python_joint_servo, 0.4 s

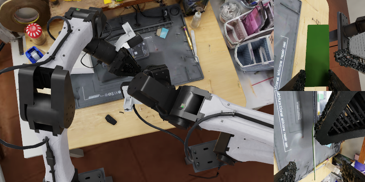R joints 51 67 44 -33 31 -50, 247 -73 144, 70 4 -71, 72 1 70, 56. L joints -24 126 99 -81 57 55, 280 -38 121, -50 -69 -52, -70 -2 71, 29. Camera -3 -2 868, 29 -2 -96, -23 -97 -5
right.servo_j([0.892, 1.164, 0.761, -0.579, 0.538, -0.879])
right.gripper.move(0.056)
left.servo_j([-0.421, 2.207, 1.732, -1.412, 0.995, 0.958])
left.gripper.move(0.029)

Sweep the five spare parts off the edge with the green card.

right.servo_j([0.846, 1.199, 0.708, -0.492, 0.526, -0.932])
left.gripper.move(0.022)
